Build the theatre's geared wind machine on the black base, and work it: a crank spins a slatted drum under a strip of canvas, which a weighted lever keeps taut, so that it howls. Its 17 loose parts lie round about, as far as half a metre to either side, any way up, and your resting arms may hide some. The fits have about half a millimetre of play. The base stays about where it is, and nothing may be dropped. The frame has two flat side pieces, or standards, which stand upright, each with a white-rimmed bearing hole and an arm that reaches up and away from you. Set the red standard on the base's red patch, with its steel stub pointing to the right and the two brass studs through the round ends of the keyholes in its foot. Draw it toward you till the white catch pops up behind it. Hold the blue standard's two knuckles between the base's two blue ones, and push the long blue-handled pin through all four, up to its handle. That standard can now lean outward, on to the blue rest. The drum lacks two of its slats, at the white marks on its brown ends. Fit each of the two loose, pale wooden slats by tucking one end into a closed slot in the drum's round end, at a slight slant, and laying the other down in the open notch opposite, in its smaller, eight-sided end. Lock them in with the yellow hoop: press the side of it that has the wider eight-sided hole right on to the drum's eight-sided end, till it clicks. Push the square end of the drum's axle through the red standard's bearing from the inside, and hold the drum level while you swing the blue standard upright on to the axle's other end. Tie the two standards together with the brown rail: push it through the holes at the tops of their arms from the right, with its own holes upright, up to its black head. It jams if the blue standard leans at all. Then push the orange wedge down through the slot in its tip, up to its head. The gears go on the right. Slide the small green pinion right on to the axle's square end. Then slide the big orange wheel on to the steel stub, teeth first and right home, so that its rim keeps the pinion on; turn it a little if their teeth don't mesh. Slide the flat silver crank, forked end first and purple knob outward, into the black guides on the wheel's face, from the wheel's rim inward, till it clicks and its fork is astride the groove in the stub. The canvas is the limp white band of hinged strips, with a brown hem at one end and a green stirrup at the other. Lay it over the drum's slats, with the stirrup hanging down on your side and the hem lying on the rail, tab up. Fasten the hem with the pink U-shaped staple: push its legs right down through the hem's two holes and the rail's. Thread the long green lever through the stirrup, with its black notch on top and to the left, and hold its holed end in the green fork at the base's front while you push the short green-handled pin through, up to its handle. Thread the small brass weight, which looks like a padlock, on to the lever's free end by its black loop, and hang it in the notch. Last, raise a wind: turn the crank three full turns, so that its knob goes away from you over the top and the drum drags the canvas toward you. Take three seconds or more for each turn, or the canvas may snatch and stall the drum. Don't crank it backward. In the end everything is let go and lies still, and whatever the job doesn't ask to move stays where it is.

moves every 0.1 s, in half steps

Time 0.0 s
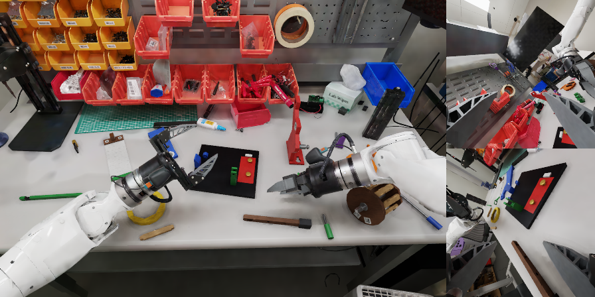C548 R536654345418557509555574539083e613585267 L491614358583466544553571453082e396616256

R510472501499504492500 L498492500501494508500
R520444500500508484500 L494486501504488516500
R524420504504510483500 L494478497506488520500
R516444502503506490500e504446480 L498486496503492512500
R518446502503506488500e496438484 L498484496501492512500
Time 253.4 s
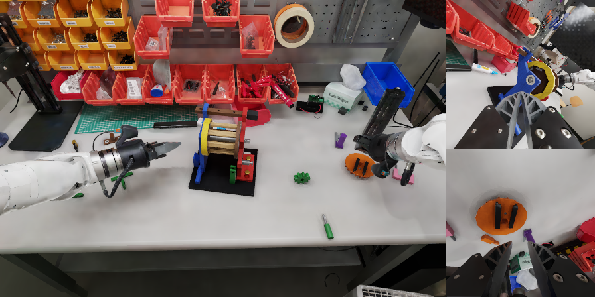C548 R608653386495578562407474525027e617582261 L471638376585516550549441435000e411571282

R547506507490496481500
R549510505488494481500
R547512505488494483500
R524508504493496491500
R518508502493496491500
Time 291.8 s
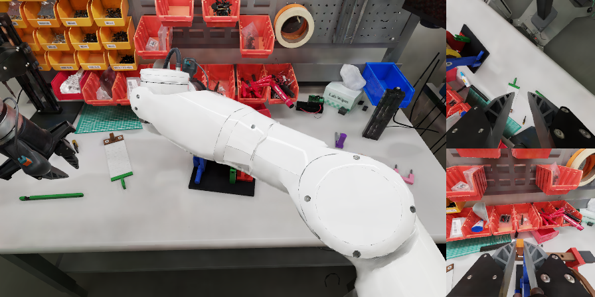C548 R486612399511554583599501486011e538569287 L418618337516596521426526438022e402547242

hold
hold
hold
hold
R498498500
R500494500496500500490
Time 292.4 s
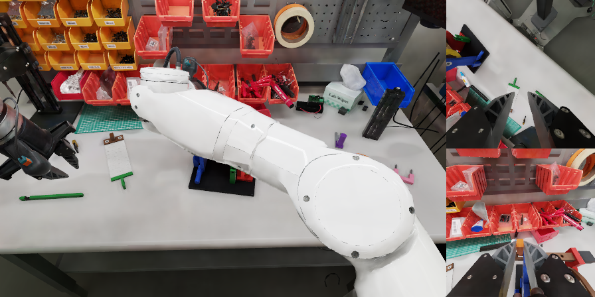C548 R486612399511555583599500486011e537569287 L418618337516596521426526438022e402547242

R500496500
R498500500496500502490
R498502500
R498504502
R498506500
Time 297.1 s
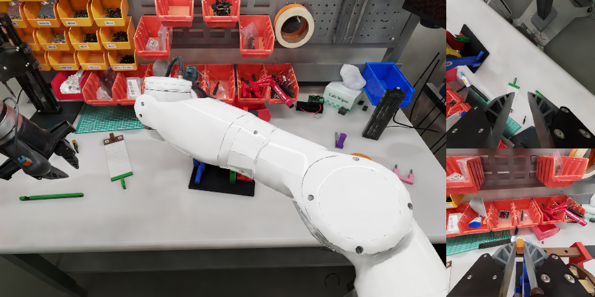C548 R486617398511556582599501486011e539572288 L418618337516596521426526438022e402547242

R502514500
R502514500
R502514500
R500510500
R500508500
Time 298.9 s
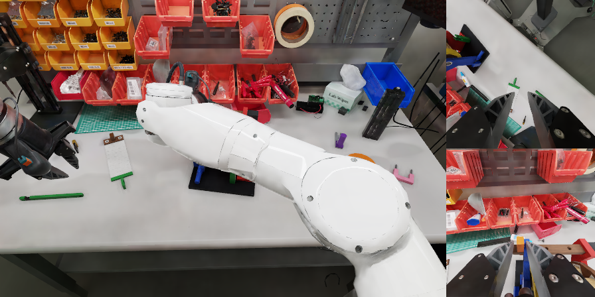C548 R486620398511556582599501486021e540573289 L418618337516596521426526438022e402547242

R502494502
R500496500
R499486490
R498478480
R492468465
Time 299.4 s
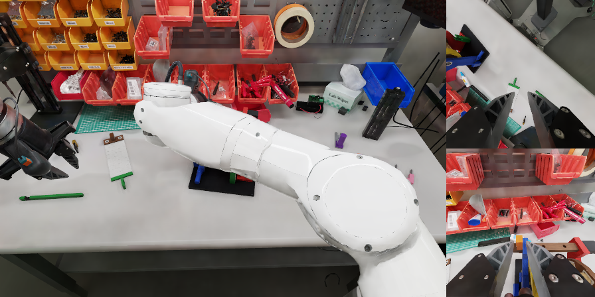C548 R486618395511556582599501486021e541571289 L418618337516596521426526438022e402547242

R491462453
R495472470
R497486490
hold
hold
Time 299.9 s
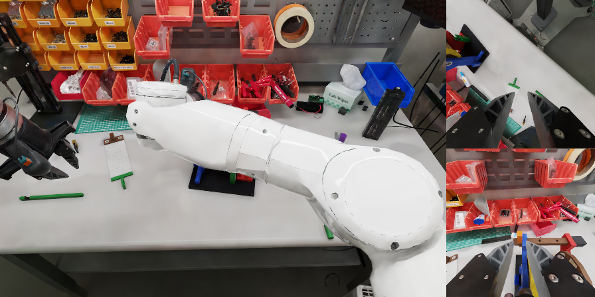C548 R485614390511556582599501486021e545568288 L418618337516596521426526438022e402547242

hold
R527498487500500500540
R554500477502498500540
R574498475502498498526
R549498487500500498506
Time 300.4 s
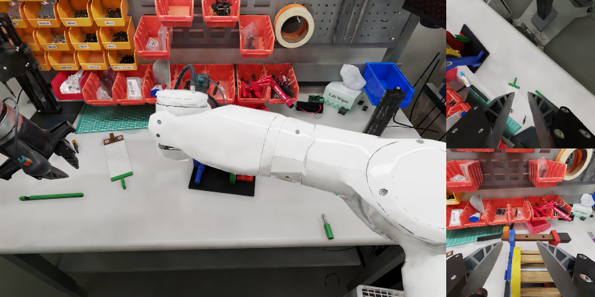C548 R494614386510555583599501487061e556564288 L418618337516596521426526438022e402547242

R547496485502500498500
R556500476e561470484
R576498474502498498500e574464479
R578494474
R576496472502498498500
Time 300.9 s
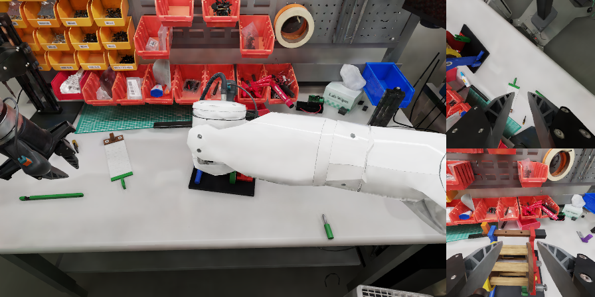C548 R508614379509554583599499489061e571559284 L418618337516596521426526438022e402547242

R574498473
R547498485
R545498486502500498500
R556500476e549482469
R572500473502498498500e564482459
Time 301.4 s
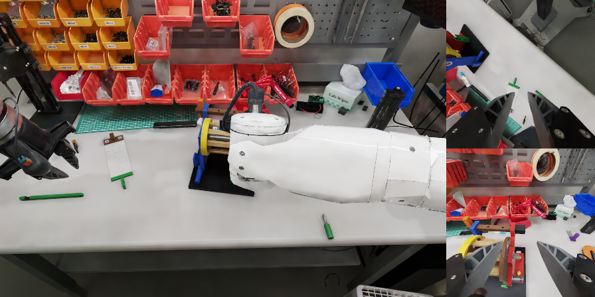C548 R522614374509554584600498491061e585557278 L418618337516596521426526438022e402547242

R576496474
R574498473502498498500
R573500471
R569512471500498498500
R568524473
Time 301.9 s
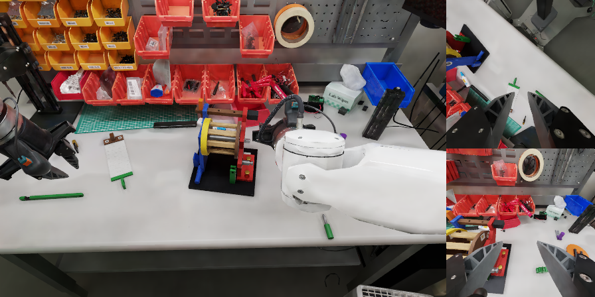C548 R539615367508552585600496493061e600557268 L418618337516596521426526438022e402547242

R556526478500498498500
R545540484
R539556484502498498500
R532564483
R529570485
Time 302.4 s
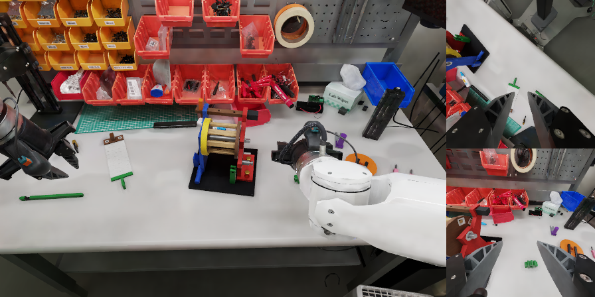C548 R549625363507550586600495494061e609563263 L418618337516596521426526438022e402547242

R525572487500498498500
R527580485
R524582484498498498500
R525580485
R523576486498498498500
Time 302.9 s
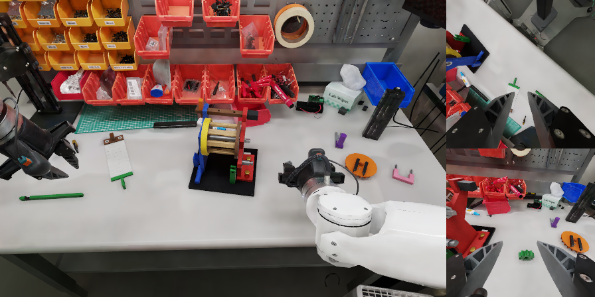C548 R555642361507549587600494496061e612569263 L418618337516596521426526438022e402547242

R517554488
R513544489
R511538493500498498500
R511540493
R511534493
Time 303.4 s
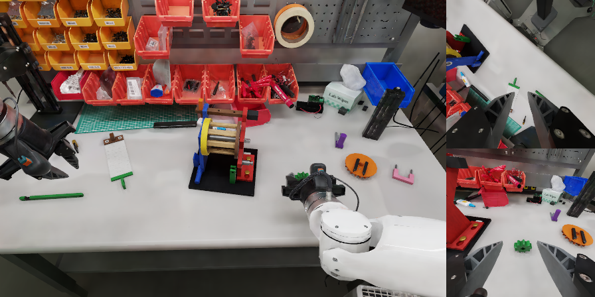C548 R558651359506549587600492497061e613573263 L418618337516596521426526438022e402547242

R510528495
R508524495
R508520495
R506520495
R506520497
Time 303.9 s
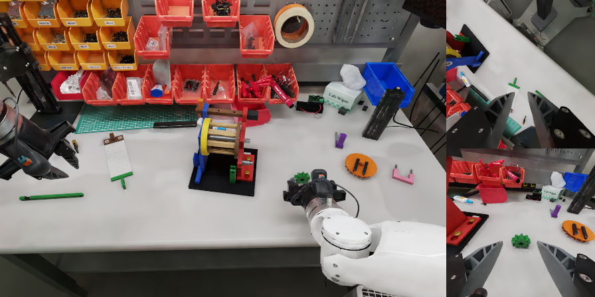C548 R559655358506549587600492497061e614575264 L418618337516596521426526438022e402547242

R506520497
R504512498
R502508498
R500504498
R500504498
R502504498
R502504498
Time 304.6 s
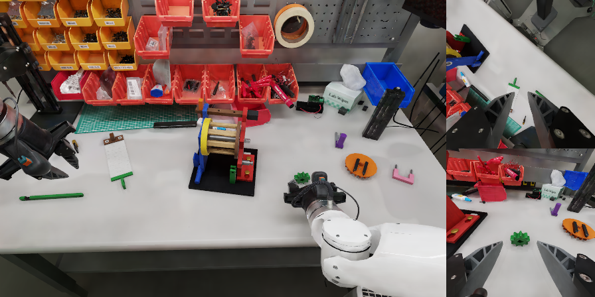C548 R560657358506549587600492497061e614576264 L418618337516596521426526438022e402547242

hold
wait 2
R500514516
R501526532500498498500
R502528536
R501524532
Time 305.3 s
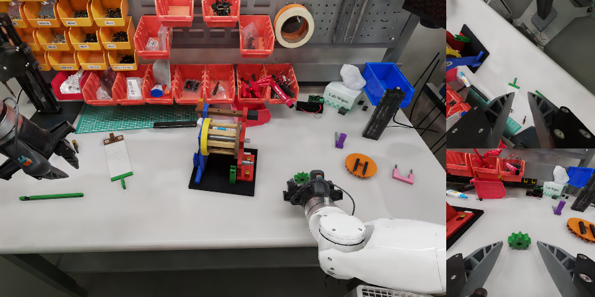C548 R561662363506550587600491498061e612578267 L418618337516596521426526438022e402547242

R499516528
R498512524
R497506514500500500460
R497502506500500500460
R496498504502500500460
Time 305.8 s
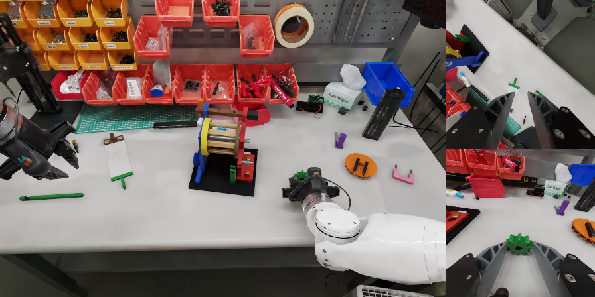C548 R561664367506549587600491498042e610579269 L418618337516596521426526438022e402547242

R496500502500500500460
R498500500500500500460
R498500500500500500460
R498488496
R497476494
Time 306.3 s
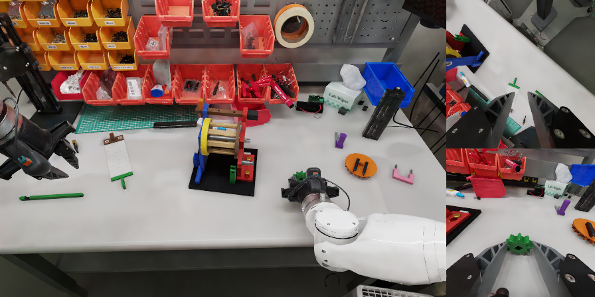C548 R560664366506550587600491498042e610579269 L418618337516596521426526438022e402547242

R500462482
R501454472
R500470480
R503488494
R504498500
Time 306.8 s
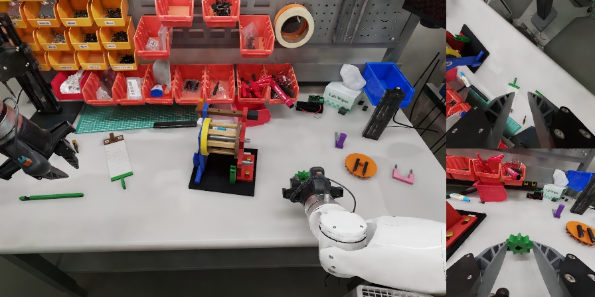C548 R560658362506549587600491498041e613576266 L418618337516596521426526438022e402547242

R504496502
R504496502
R504496502
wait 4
R486492505496484498490
R473484511493468495490
R476472518495466494490
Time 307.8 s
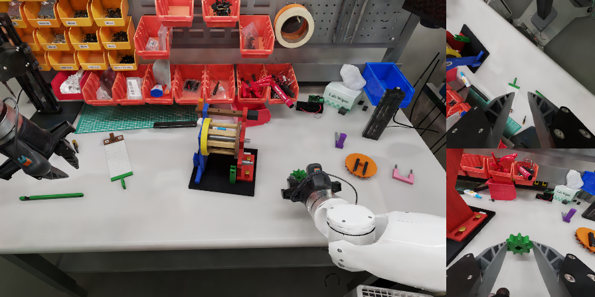C548 R555657363494553585598489514041e614574262 L418618337516596521426526438022e402547242

R478472520495466494490
R478472520497464494490
R478472520499464494490
R478474518500464496490
R476474520500464496490
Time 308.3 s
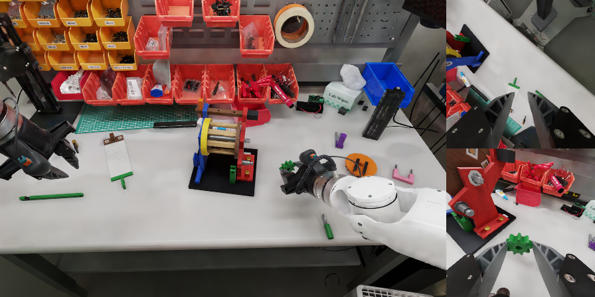C548 R547651366468556576587486547041e616570258 L418618337516596521426526438022e402547242

R478476520502464496490
R474476519502464496490
R474478517502464498490
R472478519504462498490
R472480519506462497490
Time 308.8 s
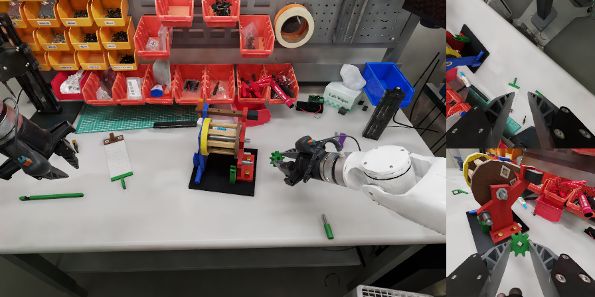C548 R540645370445556562566484574030e613568261 L418618337516596521426526438022e402547242

R470480517506462499471
R468480517508462501471
R468482517508462501471
R467484515508464501490
R466484517508464503490
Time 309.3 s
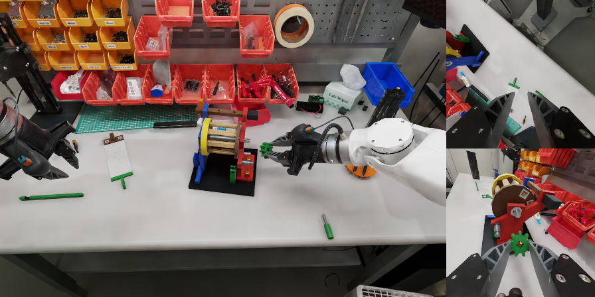C548 R532639373425551543537479590030e606570270 L418618337516596521426526438022e402547242

R465486515511462505490
R466486517511464505490
R465488515511464505490
R461484516511464507490
R475496511506480503490
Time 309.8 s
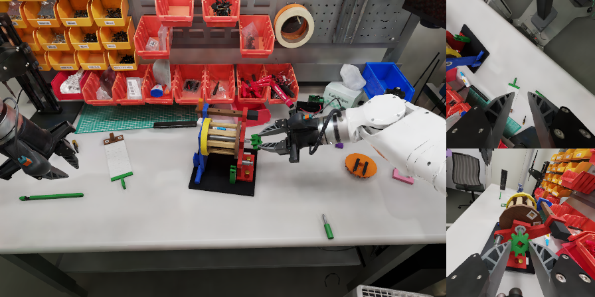C548 R525634376413544522509471595030e594580283 L418618337516596521426526438022e402547242

R485506508
R494504499
R494504499
R494502497
R494502497
R494502497
R494502497
R496502496487504509490
R496502496474512517490
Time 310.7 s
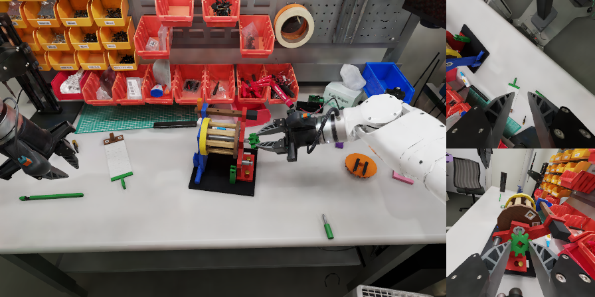C548 R525635377412542521512477597030e592582284 L418618337516596521426526438022e402547242

R498504498468516517490
R498500498468516519490
R498498498468514519490
R498498500468514519490
R498498500470514519490
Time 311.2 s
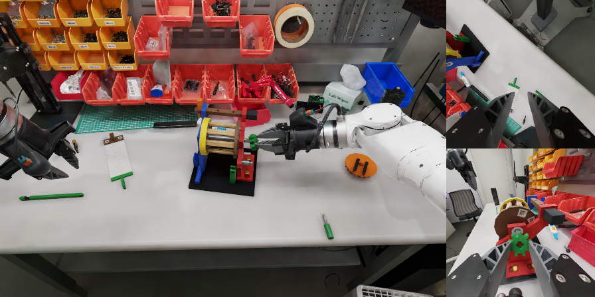C548 R524635376408534522526509596030e593587284 L418618337516596521426526438022e402547242

R500498500470514519490
R500496500468512519490
R500496500468512519490
R502498502468512519490
R504500502468512519490
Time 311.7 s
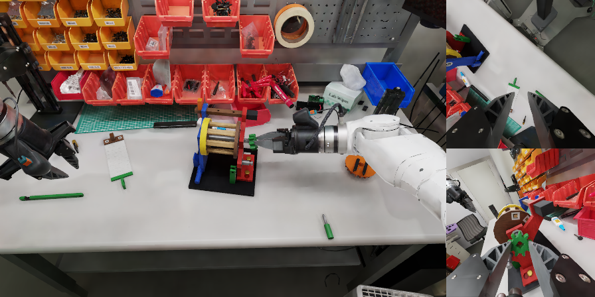C548 R524635375406525523532542585030e593591284 L418618337516596521426526438022e402547242

R506500501468510519490
R506500501466510519490
R504502504466510519490
R502502502468508519490
R502500500468508519490
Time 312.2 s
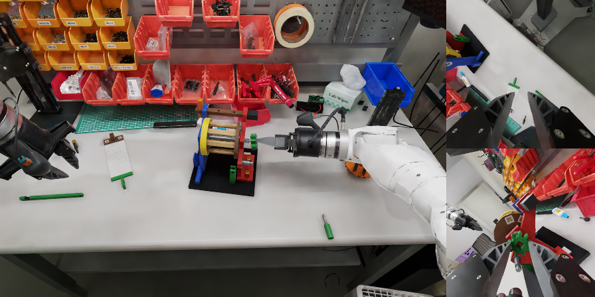C548 R524635375404515524528571565030e592596284 L418618337516596521426526438022e402547242

R502500500466508519490
R506500501466506517490
R508502503468506517490
R502500502468506519490
R502502500466504519490
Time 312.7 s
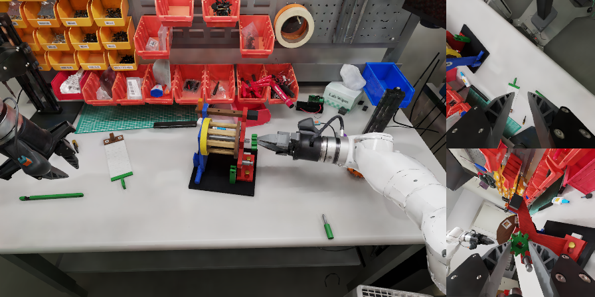C548 R524634375403507525516591538030e591600285 L418618337516596521426526438022e402547242

R504502502466504519490
R502500504466504519490
R502502502481502512490
hold
hold
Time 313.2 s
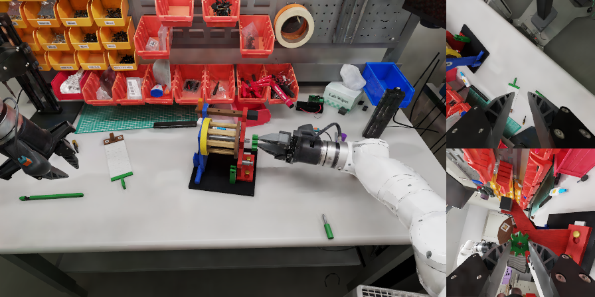C548 R524635375403501526506598521030e589604285 L418618337516596521426526438022e402547242

R502498502
R502498502
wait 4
R496498502498502502490
R490498503
R490498499498500504490
R492498499
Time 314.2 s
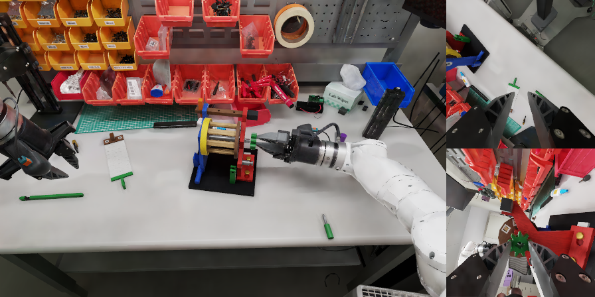C548 R523634375404499527505598520030e589604285 L418618337516596521426526438022e402547242

R492500499
R486500499
R484500500
R482500498
R480500498
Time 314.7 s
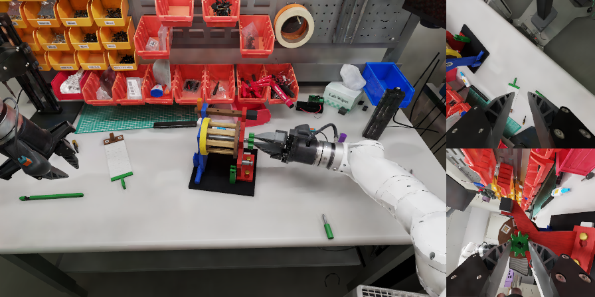C548 R521634376404499527504598520030e589605285 L418618337516596521426526438022e402547242

R500500500
R500500500
hold
R494502499
R496502498
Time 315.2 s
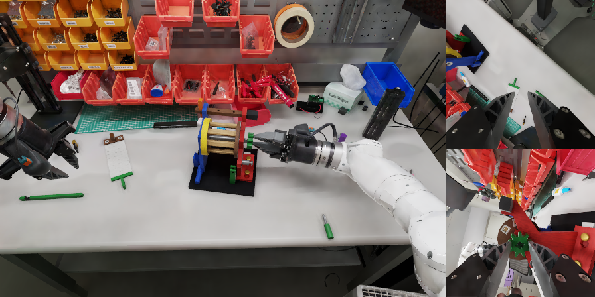C548 R521634376404499527504598520030e589605285 L418618337516596521426526438022e402547242

R496502498
R492500499
R486500499
R486500499
R490500497
R492500497
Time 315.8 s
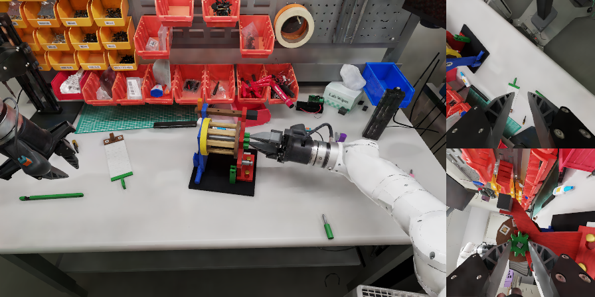C548 R519634376404499527504598520030e589604285 L418618337516596521426526438022e402547242

R492500499
R494500499
R494500497
R494500497
R500500500
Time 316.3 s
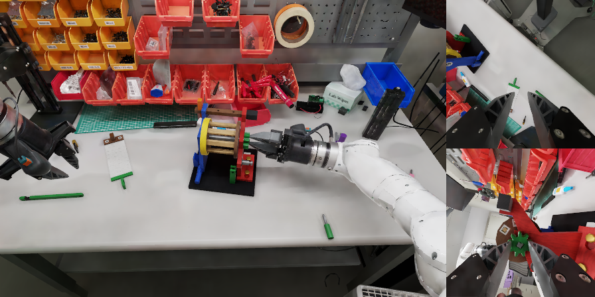C548 R519634376404499527504598520030e589604285 L418618337516596521426526438022e402547242

hold
hold
hold
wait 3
R500500498500502500514
R500500500500502500510
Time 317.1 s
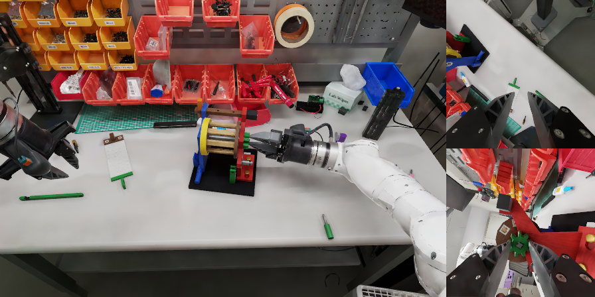C548 R518634376404499527504598520036e589604285 L418618337516596521426526438022e402547242

R500500500500500500508
R502498502
hold
hold
R516498498
